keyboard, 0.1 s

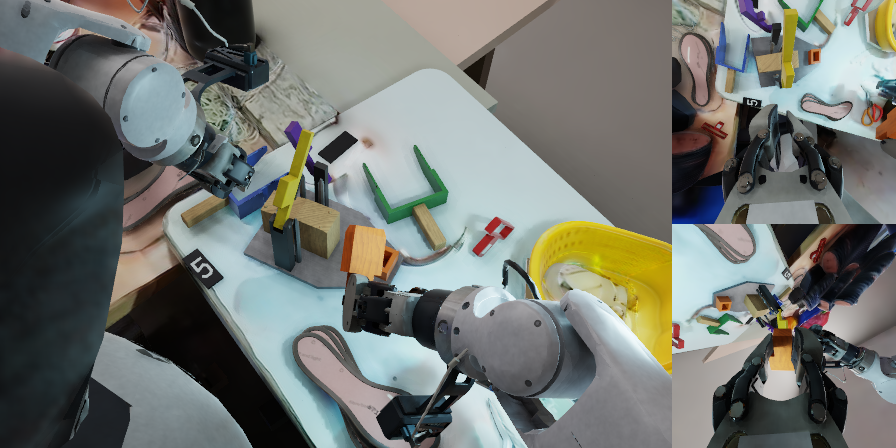R 26 707 352, -59 65 48, -79 -57 -22, 24. L -109 702 506, 34 90 25, 83 -17 -53, 8. Camera 986, 0 84 54, 100 0 0

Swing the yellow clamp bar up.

R> x24 L> r2 w21 k3 e1 l3
